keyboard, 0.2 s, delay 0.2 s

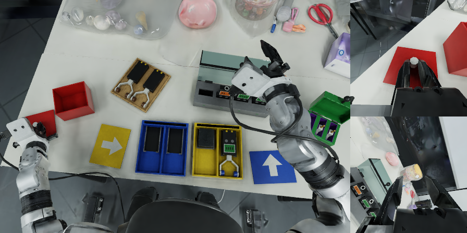R 178 428 309, -18 17 97, 44 -86 23, 45. L -426 673 218, -41 49 77, 88 1 47, 16. Camera 692, 0 94 35, 100 0 0

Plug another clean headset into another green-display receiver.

R> d27 f8 s4 k1 e5 j7 x1 L> x15
